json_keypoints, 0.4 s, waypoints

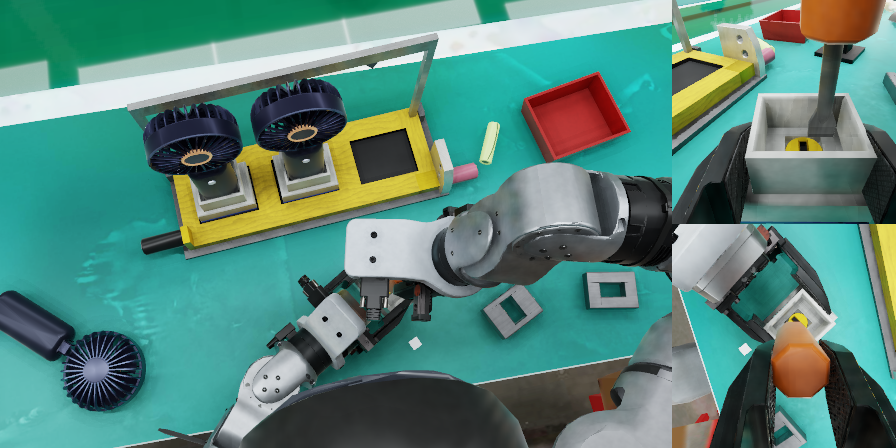R 189 -63 125, 8 34 -94, 97 -23 0, 22. L 199 -64 39, 52 -84 -17, -85 -53 -1, 49. Camera 98 16 731, 24 -4 -97, -17 -99 0
{"right": {"points": [179.5, -103.3, 237.1, 168.3, -58.2, 124.6, 209.2, -67.7, 124.5]}, "left": {"points": [136.2, 36.7, 59.0, 169.5, -82.0, 38.8, 228.5, -45.2, 39.6]}}

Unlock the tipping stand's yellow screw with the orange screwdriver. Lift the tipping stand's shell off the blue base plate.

{"right": {"points": [183.0, -102.7, 237.1, 184.8, -59.4, 124.7, 204.2, -64.2, 125.0]}, "left": {"points": [136.2, 36.7, 59.0, 187.3, -70.9, 39.0, 211.0, -56.1, 39.4]}}
